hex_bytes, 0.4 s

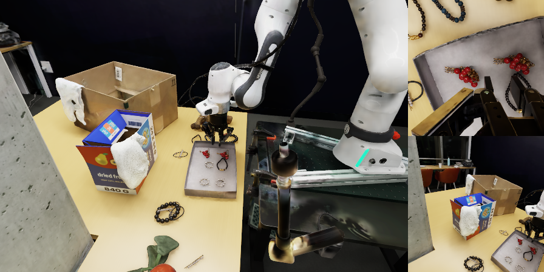R 57 601 817, -1 100 3, 93 2 -37, 28. Camera 683, 0 57 82, 100 0 0

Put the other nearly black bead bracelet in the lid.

9436088047F880394BB01
